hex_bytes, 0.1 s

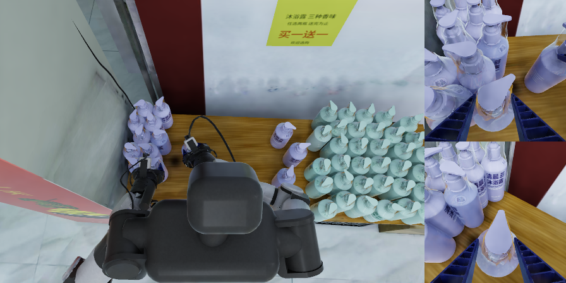R -95 1288 440, -45 61 65, 82 -1 58, 53. L -246 1287 363, 6 61 79, 100 1 -9, 54. Camera 1474, 0 94 34, 100 0 0

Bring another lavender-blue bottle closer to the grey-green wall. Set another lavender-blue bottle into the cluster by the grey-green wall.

8008008008008008007A7800800800800800800794
